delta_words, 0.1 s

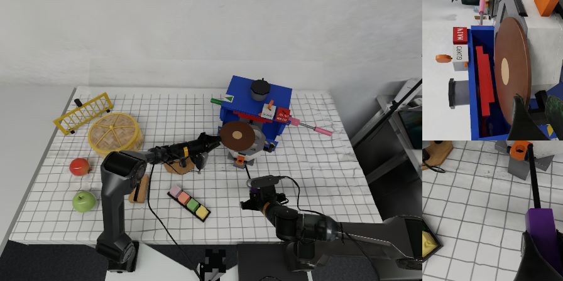R 168 745 275, -15 77 62, 98 1 22, 22. L 44 776 504, 91 15 38, -13 99 -6, 25. Camera 910, 2 84 55, 100 -2 0

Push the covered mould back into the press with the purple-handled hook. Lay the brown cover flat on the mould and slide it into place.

R right 0 tipaway 0 close 22 L left 11 up 1 near 7 tipaway 1 open 1
